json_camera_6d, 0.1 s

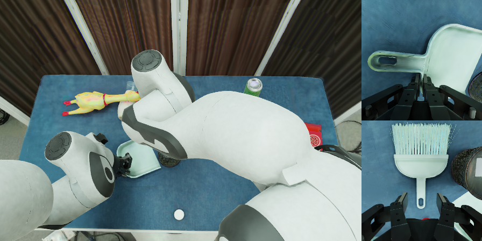R -64 -9 866, 4 39 92, -22 90 -37, 48. L -188 174 843, 24 36 90, 77 -64 5, 5. Camera 873, -1 -38 -93
{"right": {"position": [-0.064, -0.009, 0.866], "rotation": [0.975, 0.188, -0.119, -0.219, 0.903, -0.369], "gripper": 0.048}, "left": {"position": [-0.188, 0.174, 0.843], "rotation": [-0.589, -0.681, 0.436, 0.770, -0.636, 0.047], "gripper": 0.005}}

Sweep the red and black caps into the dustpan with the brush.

{"right": {"position": [-0.065, -0.007, 0.873], "rotation": [0.975, 0.188, -0.121, -0.219, 0.905, -0.365], "gripper": 0.048}, "left": {"position": [-0.188, 0.174, 0.843], "rotation": [-0.588, -0.681, 0.436, 0.771, -0.635, 0.048], "gripper": 0.000}}
